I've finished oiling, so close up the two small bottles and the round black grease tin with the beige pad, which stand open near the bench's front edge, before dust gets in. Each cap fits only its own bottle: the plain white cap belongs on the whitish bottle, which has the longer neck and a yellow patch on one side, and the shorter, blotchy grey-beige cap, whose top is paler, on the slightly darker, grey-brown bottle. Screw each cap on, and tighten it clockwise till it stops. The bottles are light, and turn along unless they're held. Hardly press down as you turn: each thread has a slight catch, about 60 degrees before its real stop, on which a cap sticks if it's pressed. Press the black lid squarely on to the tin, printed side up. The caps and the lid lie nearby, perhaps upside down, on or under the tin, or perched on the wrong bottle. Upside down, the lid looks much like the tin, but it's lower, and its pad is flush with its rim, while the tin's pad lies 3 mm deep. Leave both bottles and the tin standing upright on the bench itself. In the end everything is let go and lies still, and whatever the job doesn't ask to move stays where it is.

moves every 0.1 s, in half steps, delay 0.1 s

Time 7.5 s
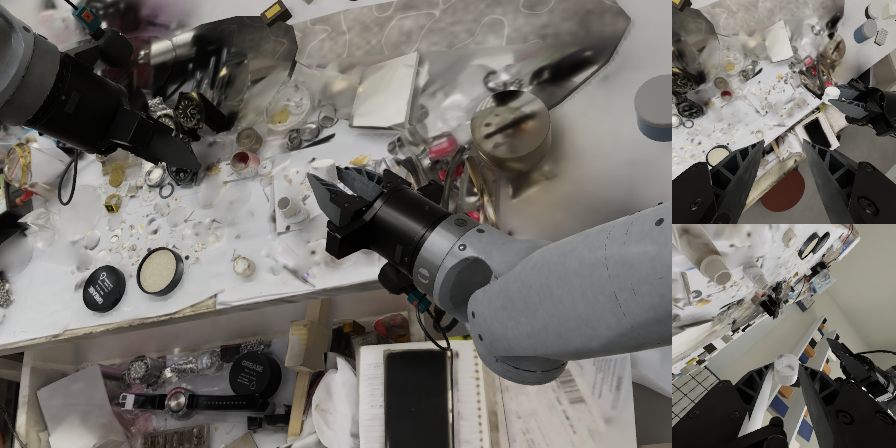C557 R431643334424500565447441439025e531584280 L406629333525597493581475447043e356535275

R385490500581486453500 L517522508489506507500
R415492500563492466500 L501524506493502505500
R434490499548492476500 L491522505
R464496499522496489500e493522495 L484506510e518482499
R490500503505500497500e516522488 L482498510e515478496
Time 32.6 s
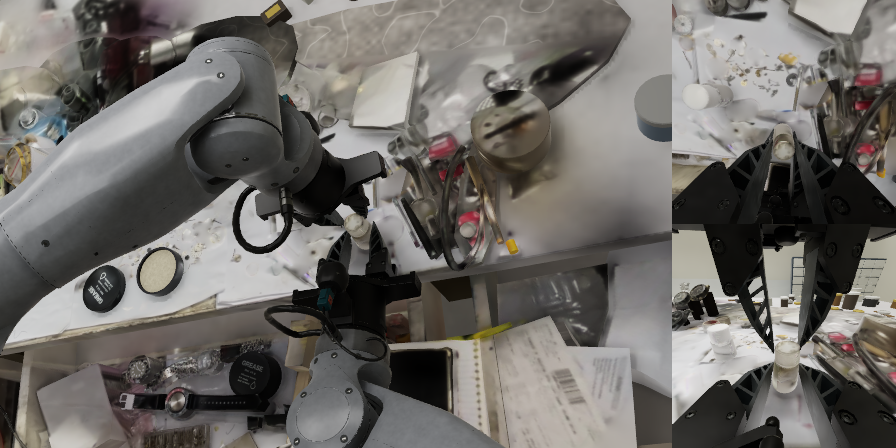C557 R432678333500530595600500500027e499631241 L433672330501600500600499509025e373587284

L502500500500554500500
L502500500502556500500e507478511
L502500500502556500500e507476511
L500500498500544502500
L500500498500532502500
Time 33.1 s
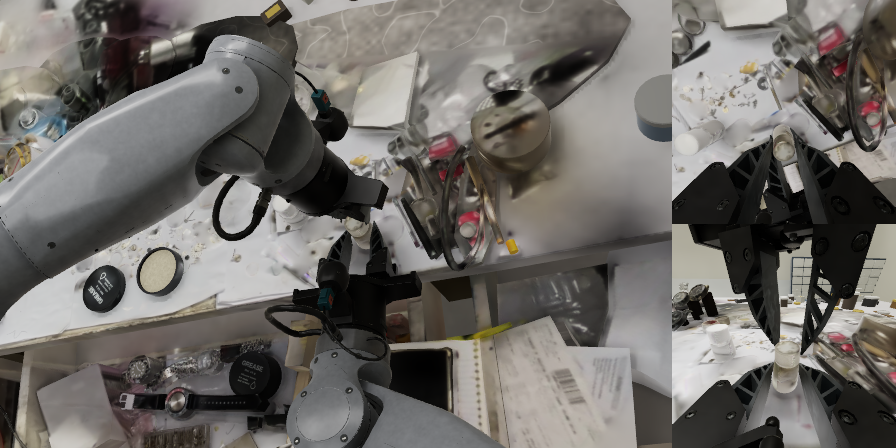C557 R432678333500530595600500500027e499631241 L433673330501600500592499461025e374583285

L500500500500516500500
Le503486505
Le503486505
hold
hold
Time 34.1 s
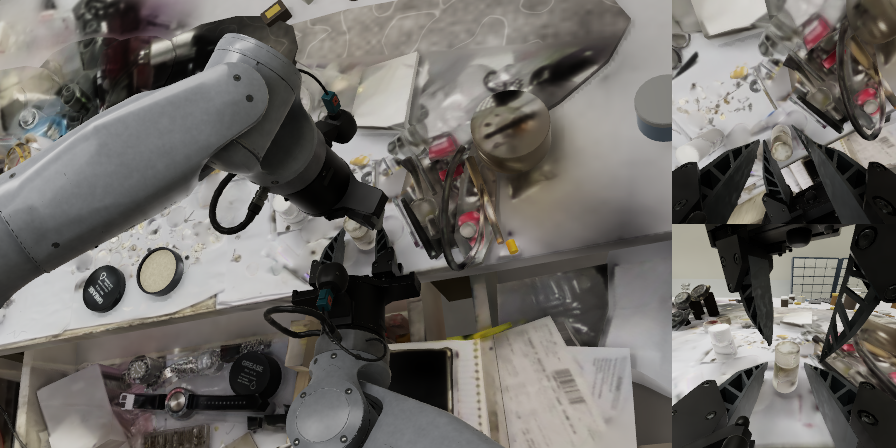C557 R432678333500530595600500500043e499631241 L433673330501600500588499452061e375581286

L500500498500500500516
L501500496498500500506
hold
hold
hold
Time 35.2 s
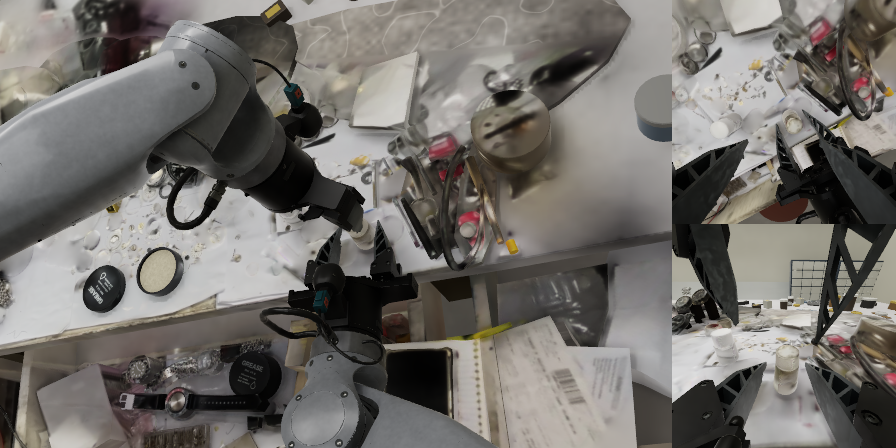C557 R432675331500529596600501499045e500631240 L425664329502600498587497451082e366572285

R511474447496490497500 L362496505
R515470448494486499500 L364496503
R526464457494484499500 L364496503
R530464460494480497500 L364496503504500503500
R535460467494476497500 L367496501
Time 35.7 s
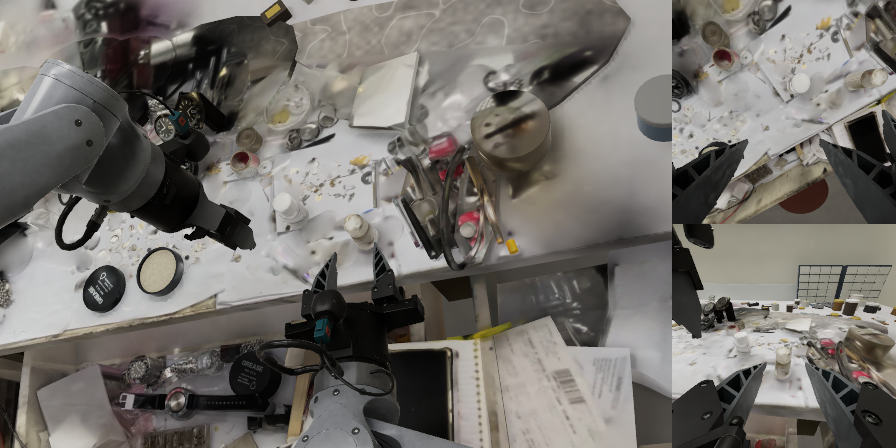C557 R434666321490532594600501510045e513628236 L392663329501600499586499450082e350560276

R537460469492476497500 L368496502e459474460
R538456471493476495500 L366496503e468472467
R538456473493476495500 L362494505
R540456475494474497500 L364496503
R540454475494474497500 L366498503
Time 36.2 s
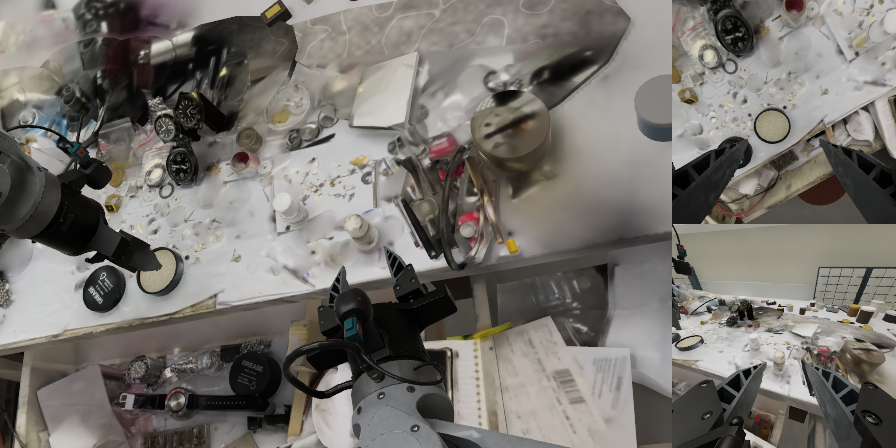C557 R441655313470538588595501532045e534618235 L360663328501600499586499449082e341556268

R542456478495478495500 L378518503
R538456477495478495500 L390536505e507516509
R529468484497484495500e551432509 L436546499e514522518
R523480491499490496500 L472544500
R511492495498494498500 L496526501
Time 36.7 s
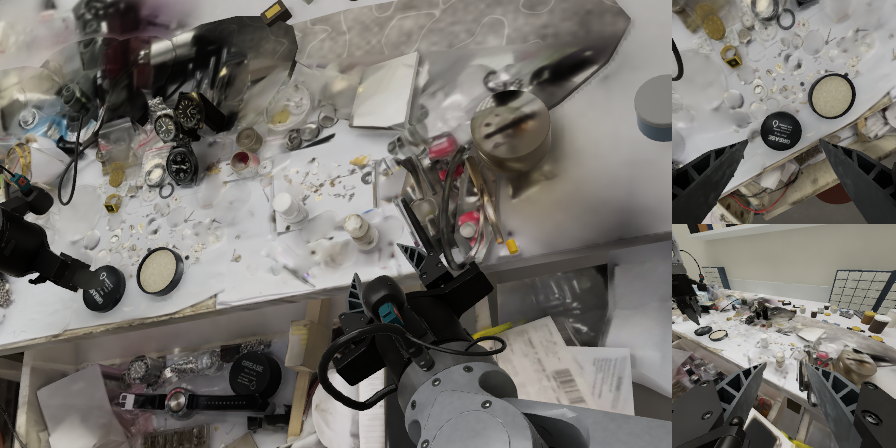C557 R448644308456542579588501548045e550602236 L337670328501600500587499450082e340557267

R506500497 L495508503
R502502498 L499498508
R502504498 L499498506
R502504498 L499498506
R502504498 L499496506
L499498504
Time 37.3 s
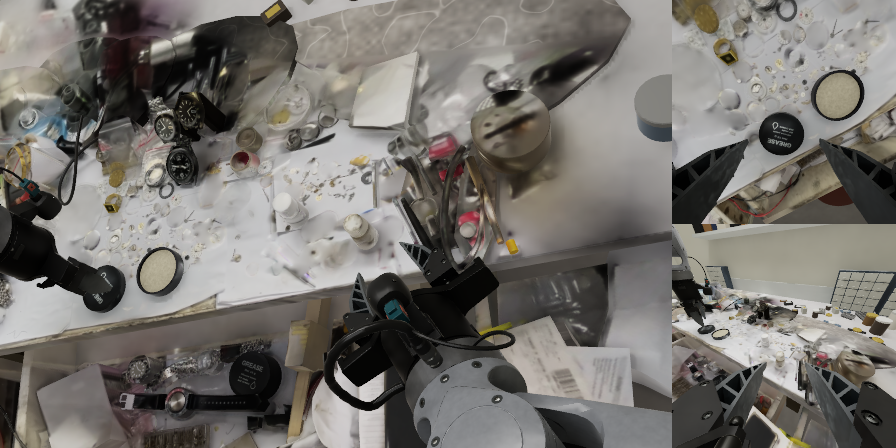C557 R449644308455542579587501550045e552599236 L337673327500600500587499450082e341559268

hold
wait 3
L498506500
L498512500
L498524500498502500500
L500530500
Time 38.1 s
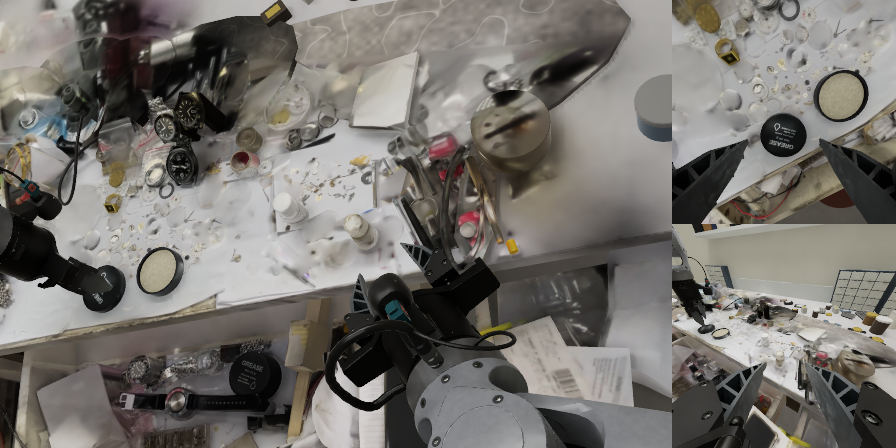C557 R449644308455543578587501550045e552599236 L336674328500600500587500450082e342560268

L500532498
L501532496
L502524498
L502516498
L502506500
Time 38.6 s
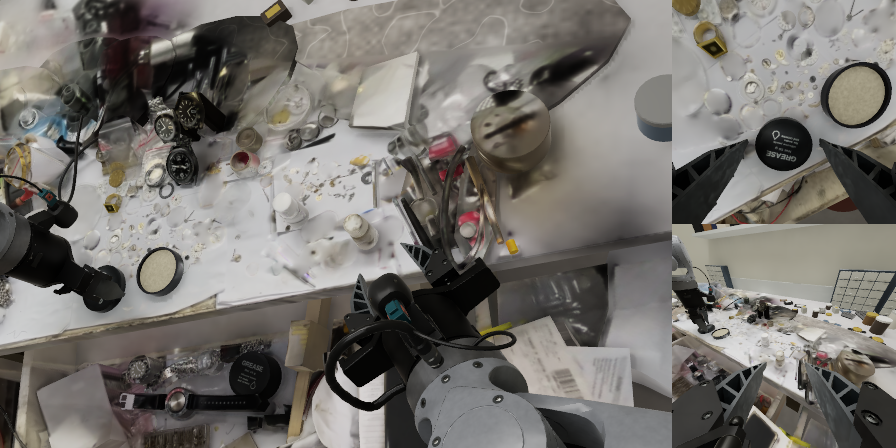C557 R449644308455543578587501550045e552599236 L336681328501600500586499449082e344565271

hold
hold
hold
L502500500500500500472
L502500500500500500472
L500500500500500500483
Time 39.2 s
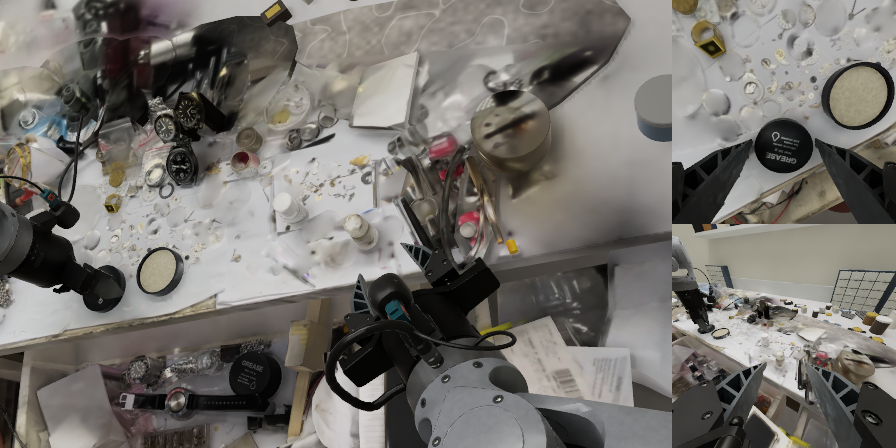C557 R449644308455543578587501550045e552599236 L336681328500600500586499449068e344565271

L500500500500500500490
L500500500500500500490
L500500500500500500490
L500500500
hold
L500494500
L500488500
L502466500
L502448500
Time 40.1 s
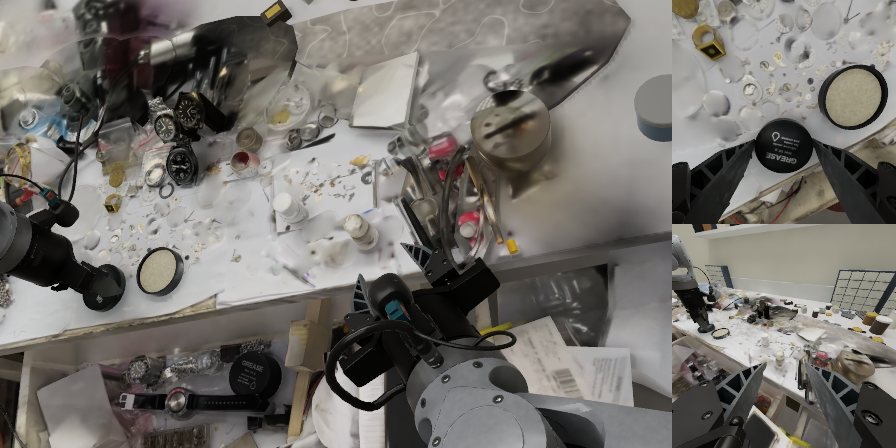C557 R449644308455543578587501550045e552599236 L337679328501600499586499449065e344564271

L541454508
L579470511
L605486513
L605494515
L574508508
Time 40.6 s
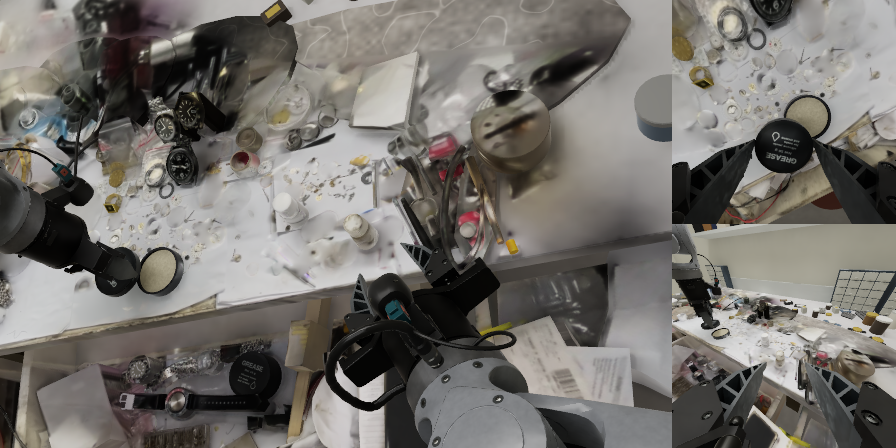C557 R449644308455543578587501550045e552599236 L351672330500600500587500450065e343559270

L544520502
L512516498e514500514
L504506499e511492510
L494498501
L496498501
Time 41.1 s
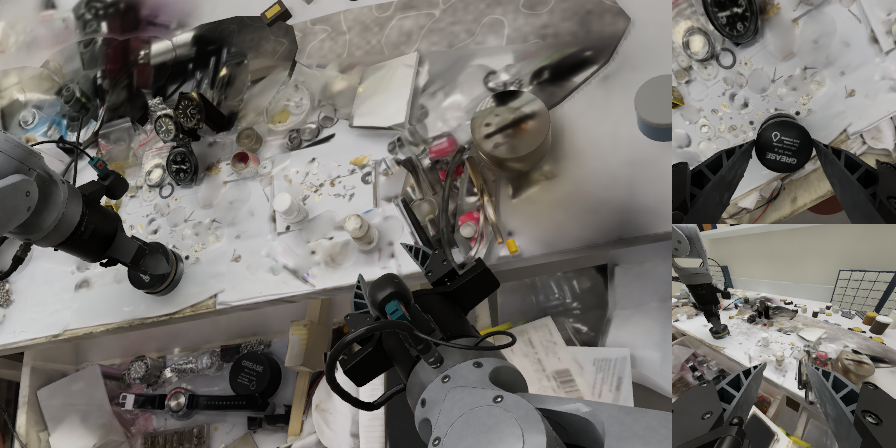C557 R449644308455543578587501550045e552599236 L360674330501600499586499449065e346559273

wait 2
L498502502
L498504502
L498510500
L498518498
L499520496e514500512
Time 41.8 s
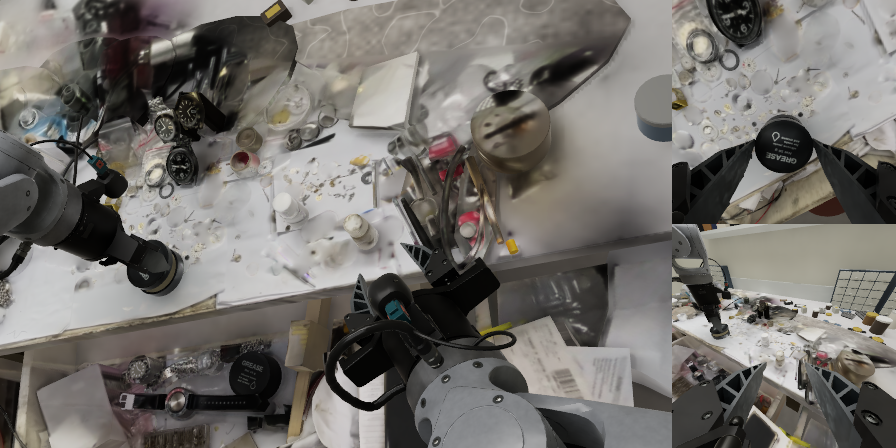C557 R449644308455543578587501550045e552599236 L359675331501600500586500449065e347559274

L501520496e516498514
L496512499
L498508500
L499508496
L499508496
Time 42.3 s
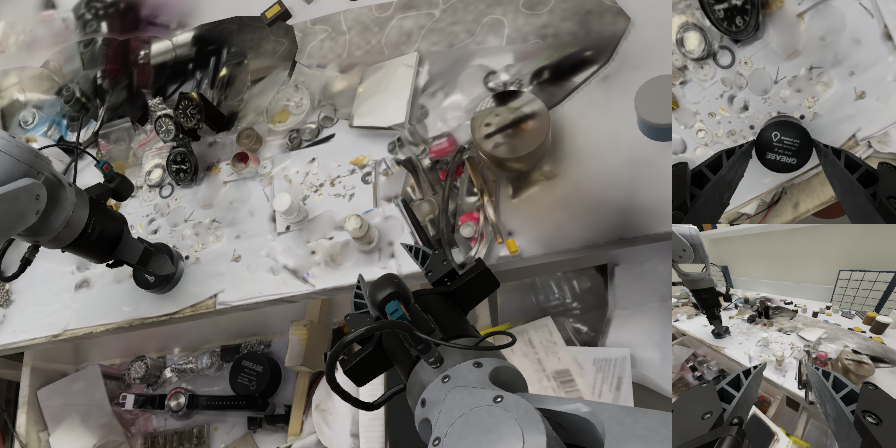C557 R449644308455543578587501550045e552599236 L359678331501600500586499450065e349559276

L499504496
L499500496
L499500496
L499502496
L499502496
L499502496
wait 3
L500500498500500502519
L500500498500500502519
L502500500500500500513
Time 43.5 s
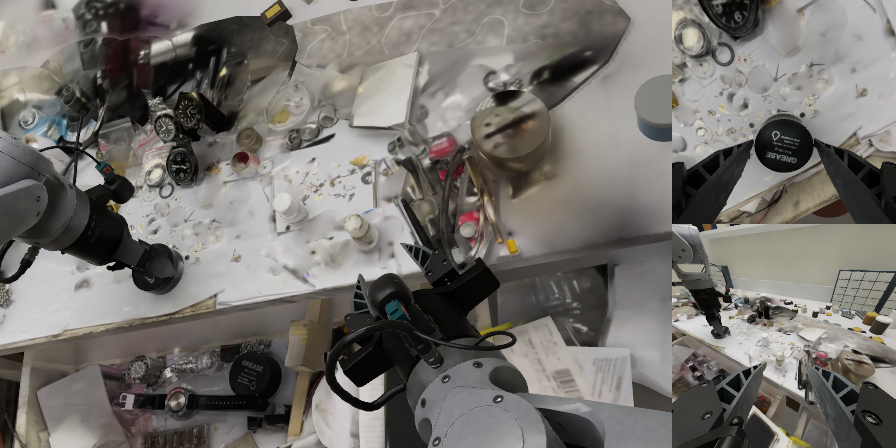C557 R449644308455543578587501550045e552599236 L359678330500600500586500449075e349559276

hold
hold
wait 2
L500482502
L500464502
L496424499
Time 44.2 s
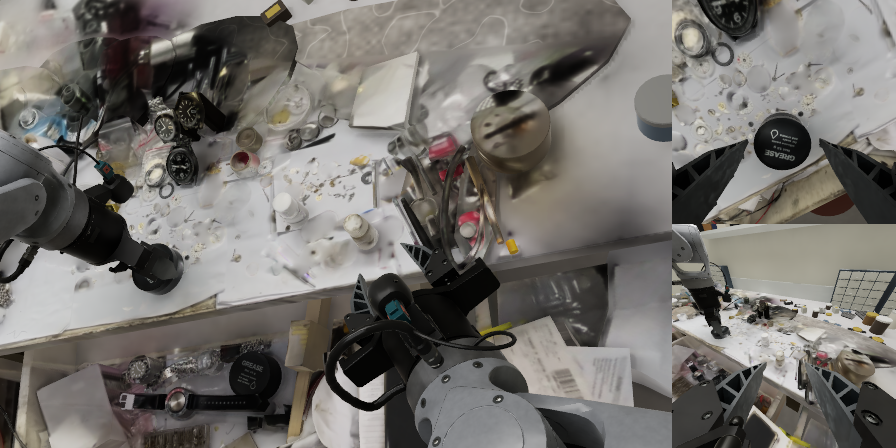C557 R449644308455543578587501550045e552599236 L359676330500600499586500449082e348557274

L493396495
L482384485
L470390472
L469420473e484432455
L480448483e502444474
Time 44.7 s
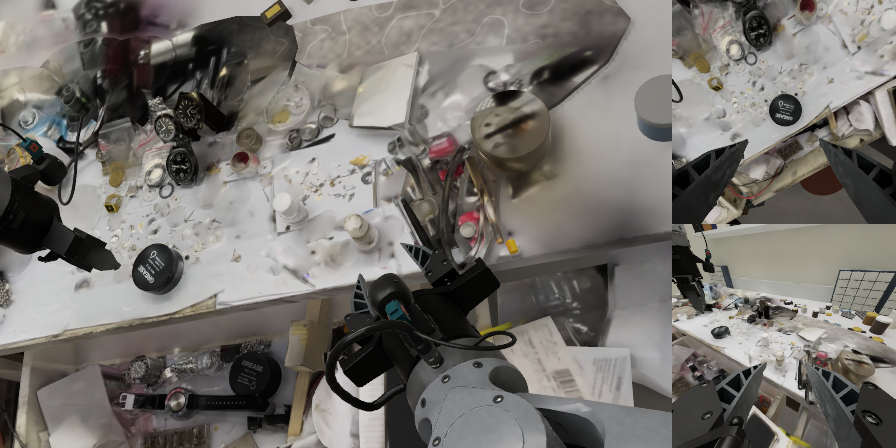C557 R449644308455543578587501550045e552599236 L355652326500600499586500449082e342544265

L485476490
L496492497
hold
hold
hold
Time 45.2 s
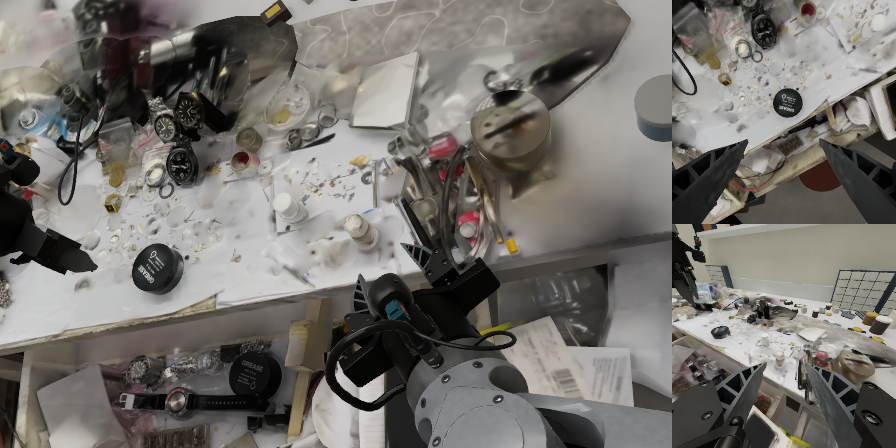C557 R449644308455543578587501550045e552599236 L353648324500600500586500450082e342538263

hold
hold
hold
hold
hold
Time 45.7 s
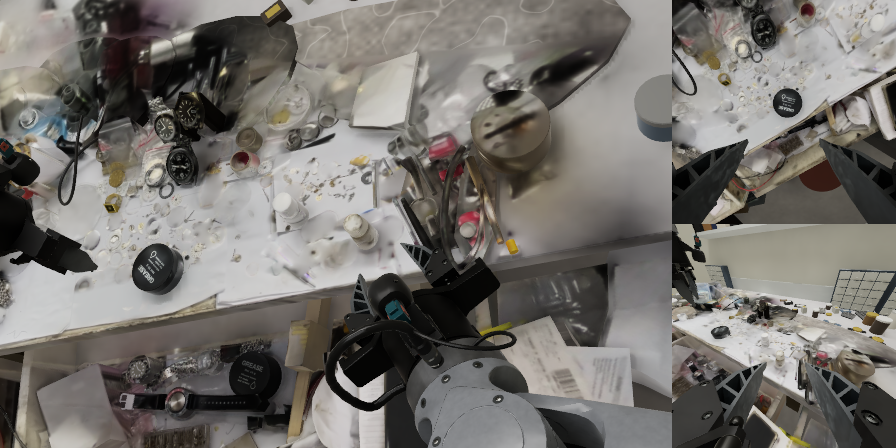C557 R449644308455543578587501550045e552599236 L353648324500600500586500449082e342538263

hold
hold
hold
hold
hold
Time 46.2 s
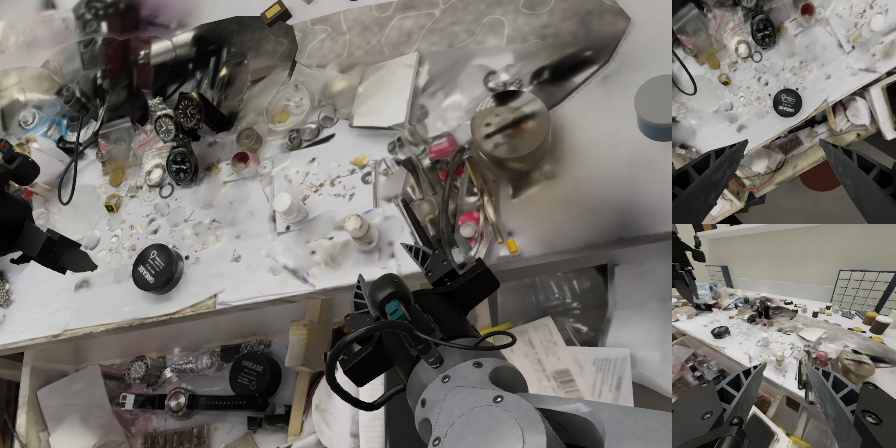C557 R449644308455543578587501550045e552599236 L353648324500600500586500449082e342538263

done
